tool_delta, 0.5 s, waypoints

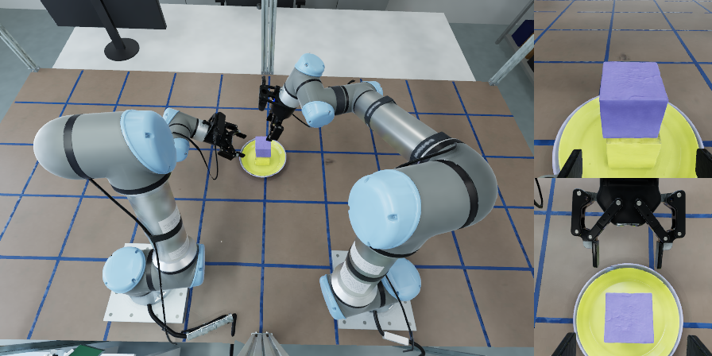R 21 787 610, -34 94 0, 2 1 100, 88. L -68 888 608, 85 53 -2, -2 0 -100, 88. Camera 996, 2 88 47, 100 -2 0

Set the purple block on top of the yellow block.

R501500497500500500500 L501499499500500500500
